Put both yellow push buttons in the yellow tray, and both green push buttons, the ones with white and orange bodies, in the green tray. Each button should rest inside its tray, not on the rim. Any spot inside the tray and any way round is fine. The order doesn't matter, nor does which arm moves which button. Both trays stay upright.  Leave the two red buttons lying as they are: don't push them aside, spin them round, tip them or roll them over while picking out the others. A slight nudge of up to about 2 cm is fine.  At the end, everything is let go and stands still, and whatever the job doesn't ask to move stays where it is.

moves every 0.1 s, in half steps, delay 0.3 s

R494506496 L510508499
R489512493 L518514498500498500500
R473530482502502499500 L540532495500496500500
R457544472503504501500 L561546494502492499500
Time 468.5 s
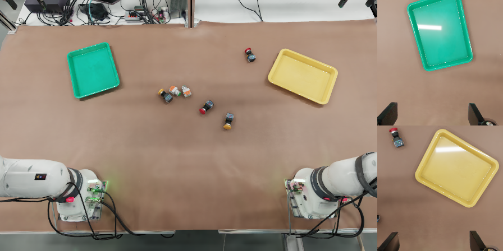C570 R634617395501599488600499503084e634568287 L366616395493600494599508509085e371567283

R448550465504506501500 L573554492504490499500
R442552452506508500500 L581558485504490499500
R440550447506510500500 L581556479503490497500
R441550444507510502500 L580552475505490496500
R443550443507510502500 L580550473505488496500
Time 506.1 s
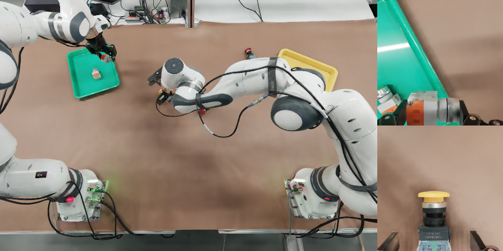C570 R467732373482597514566501575084e576623314 L388708420500600501599500488061e372585316

R496496508507500502460 L412524534498482501490
R496494508507500502460 L416532533498482501490
R496492508507500502460 L421536533497482499490
R498476507507500502464 L430552530497484499490
R499460509507500502464 L438566528498486501490
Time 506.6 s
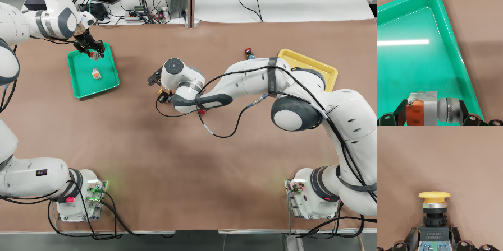C570 R467732373482597515566501575039e576623314 L371710426500600501600500500061e367589320

R499450509507500502464 L447572524498488501490
R503428508 L465572520498492501490
R508412504 L477568518
R528408501 L486554515
R549408496 L491542511
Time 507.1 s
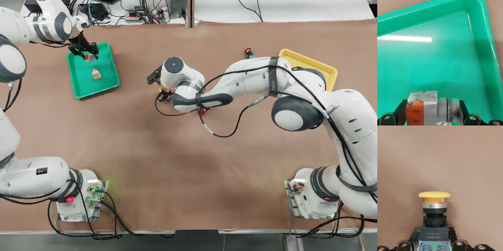C570 R466729374480597516566501575035e577621313 L359720430500600499600500508061e364597326

R578424493499500496490 L491524510
R602438490496500495490 L492510507
R608452489494500496490 L492502507
R612462487494498496490 L491500505503498501525
R609470486495496498490 L491500505503498501525
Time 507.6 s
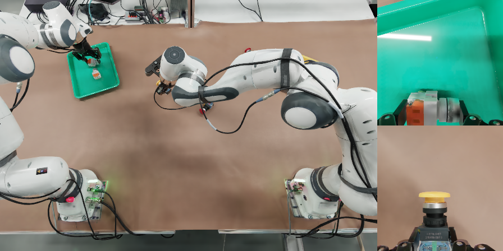C570 R468715377480596519566499575035e580612312 L358730431501600498600499509061e362603330

R607476485496496501490 L491496503503498501525
R604482484496496501490 L491492503503498501517
R587484483496496501490 L492466503
R570486482496496501490 L492442501
R547486482497496503490 L492444496
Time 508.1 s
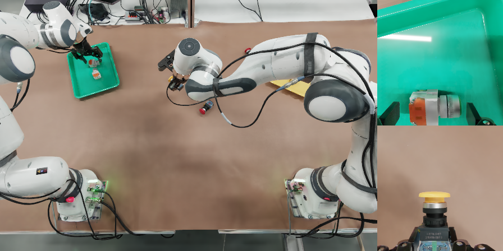C570 R484711379483597518568498574035e589601312 L358730432501600499600499509083e362603330

R530486483498496505490 L492436490
R522486484498496505490 L494436483
R518488485498496505490 L494440481
R519486487 L495444480
R518486490 L495452480
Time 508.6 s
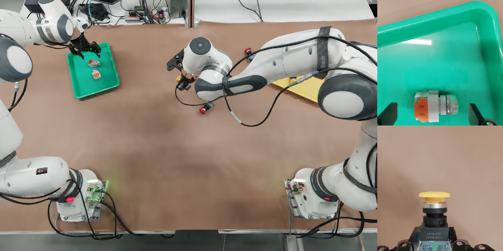C570 R493710379484597517567498574035e594595312 L357723434500600501600499509085e363601329

R520488491 L495460480
R518494492 L495472480
R512502492 L495476480
R504506494 L495476480
R499506498 L495474480
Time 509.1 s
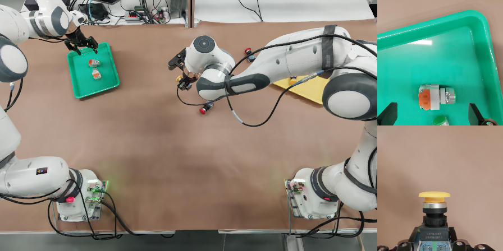C570 R494708378481597516566500575035e595594311 L357715435500600501600500509085e363597327

R497506503 L495470480
R496502506 L495472480
R496502506 L495476480
R496502506 L496482482
R495502504 L496488482
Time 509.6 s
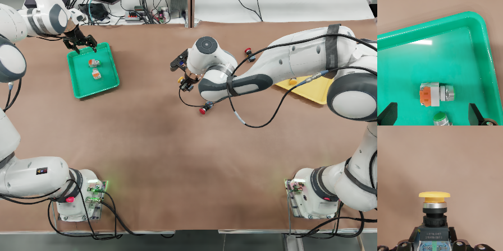C570 R495708377481597516566500575035e596592310 L357712434500600501600500510085e363596326

R492502503 L496490482
R492502503 L496490482
R492502503 L496490482
R492502503 L495492485
R495502504 L496496489
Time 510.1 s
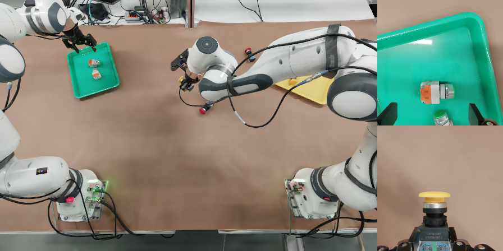C570 R496708377482597516566500575035e596592310 L357711434500600501600500510085e363595325

R495502504 L497500491
R497502503 L499502496
R497504503
R498504501
R498504501 L499502504
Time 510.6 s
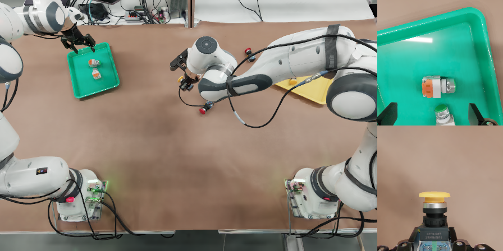C570 R495708377481597516566500575035e596592310 L357710432500600500600500510085e363594324

L499500504
L499500504
L499500504
L499500504
L499500504
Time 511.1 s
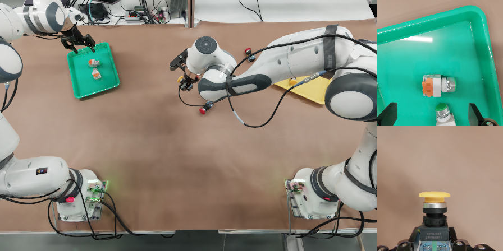C570 R495709377481597516566500575035e596593310 L357710432500600499599500510085e363594324

L499500504
L499500504
L499500504
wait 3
R515498499
R526498502
R556498504
R585498507499500498490
R606494506
R617488502
R619484495500500500490
R619482489
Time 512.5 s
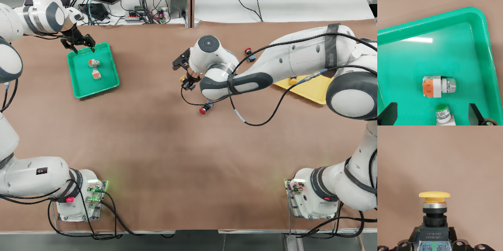C570 R500710380482597515566500575035e597592310 L357710432500600500599500510085e363594324

R618482485
R616482486500500500490
R616484486
R614484487500500500490
R614486487
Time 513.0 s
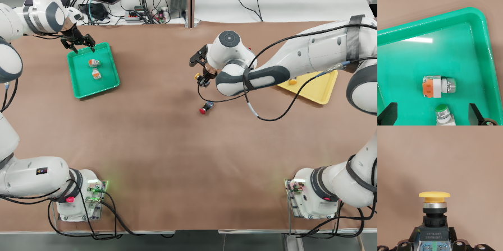C570 R518710383484598515566500575035e606586309 L357709432500600500599500510085e363594324

R612486487500498500490
R612486487
R612486487500500500490
R612484487
R613486489502500499490
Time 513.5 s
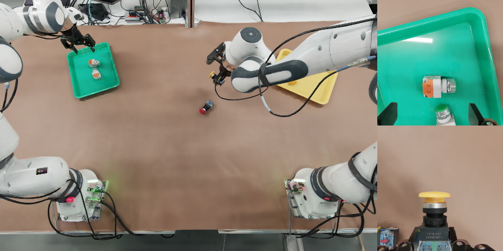C570 R537709385485598513566500575035e614580306 L357709432500600500599500510085e363594324

R613486489
R610486488501500497490
R610486488
R610486488
R610486488501500497490
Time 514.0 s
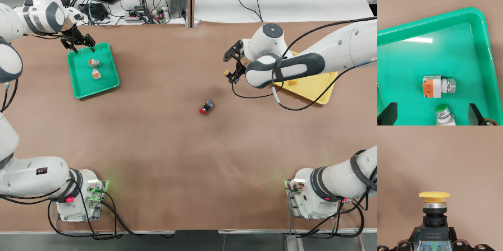C570 R556709387485598511566501575035e621576303 L357709432500600500599500510085e363594324

R610486488
R610486488
R609486486501500496490
R611488485
R611488485
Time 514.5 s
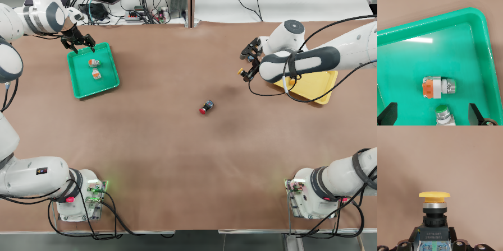C570 R574708390486598510566502575035e626574300 L357710432500600500599500510085e363594324

R611488485498500494490
R613488485498500494490
R614488487497502492490
R614488487500502494490
R613488485500502494490
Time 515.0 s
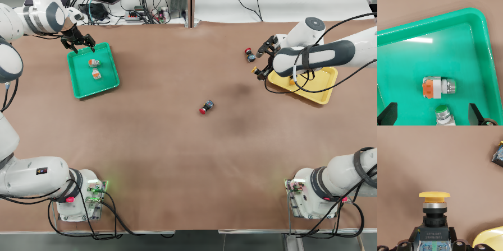C570 R592708392486599510566502575035e630572297 L357710432500600500599500510085e363594324

R613488485
R611488483498500494490
R611488483
R609488484
R606488487499502496490
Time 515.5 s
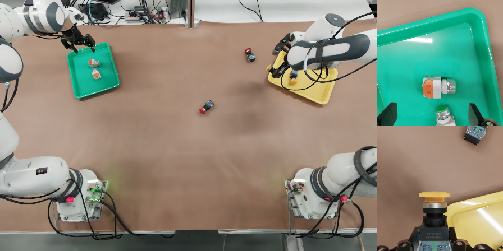C570 R611707394489599509566501575035e634571296 L357710432500600500599500510085e363594324

R606488489498502494490
R605488492
R604488494
R604496496497500497490
R603502499
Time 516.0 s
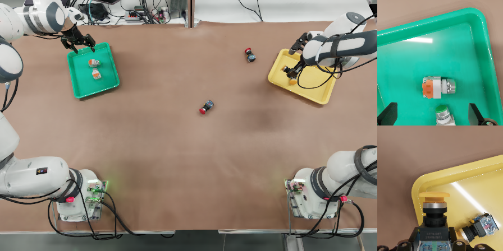C570 R630707395490599508566500575035e638571296 L357710432500600500600500510085e363594324

R602510501
R597528505
R593544506497500497490
R589554508
R575572510
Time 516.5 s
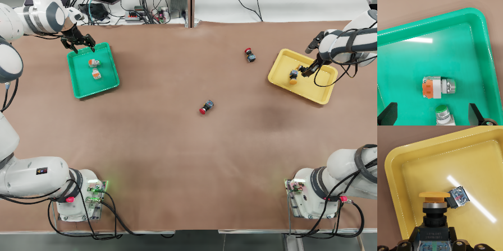C570 R649706395492599508566499575035e642572296 L357710432500600500600500510085e363594324

R565586510
R552586510
R536580507
R525568506
R518548504
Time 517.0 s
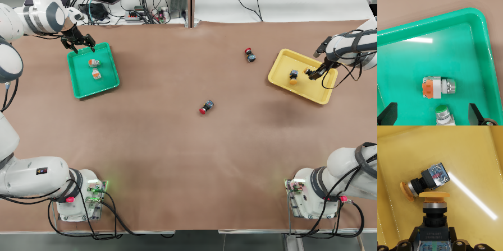C570 R661716396492599506567501574035e647576303 L357710432500600500600500510085e363594324

R516532503
R516518503
R517510501
R517506501501498496540
R516506499501498496540
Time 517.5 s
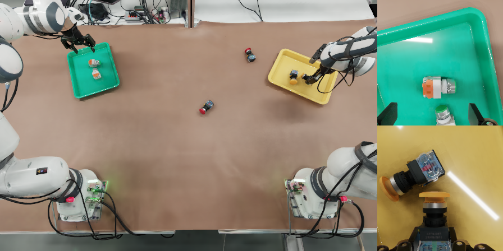C570 R663727397491599505567502574035e651581310 L357710432500600500599500510085e363594324

R516502499501498496540
R516500497501498496540
R513474495501498496531
R511448496501500497519
R508412493499500498507
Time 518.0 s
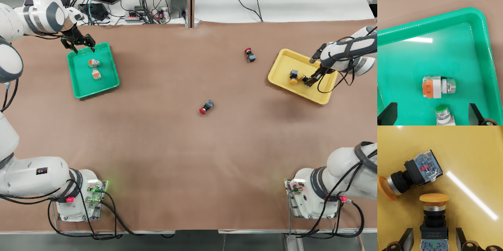C570 R664727397492600506566501575059e651581310 L357710432500600500600500510085e363594324

R506382487
R504386482
R501404478
R498442475
R496474476
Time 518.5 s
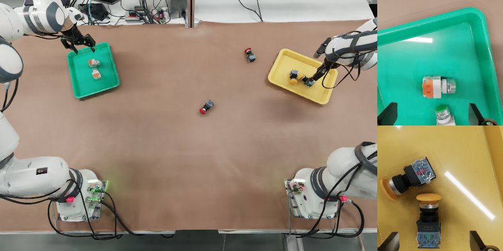C570 R665717400493600506566500575084e650578306 L357710432500600500600500510085e363594324

R494492477
R494500477
R494500477
R494500477
R495498479
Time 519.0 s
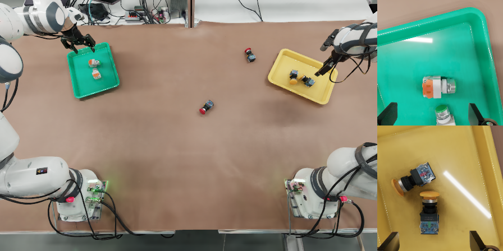C570 R666708400494600506565499576084e647574301 L357710432500600500600500510085e363594324

R497494484
R497490491
R498490494
R497492499
hold
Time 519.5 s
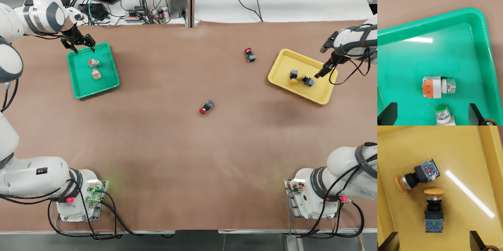C570 R666709397493600505566501575084e648574300 L357710432500600500600500510085e363594324

hold
R499504503
R501504502
R501504502
R501504502
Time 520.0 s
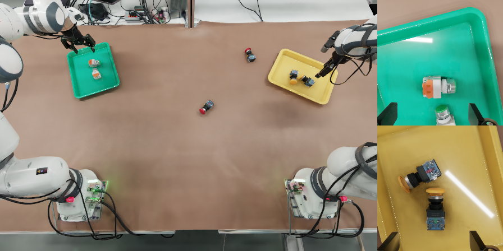C570 R665707397493600506566500575084e647573298 L357710432500600500600500510085e363594324

R501504502
R501504502
R501504502
R501504502
R501504502
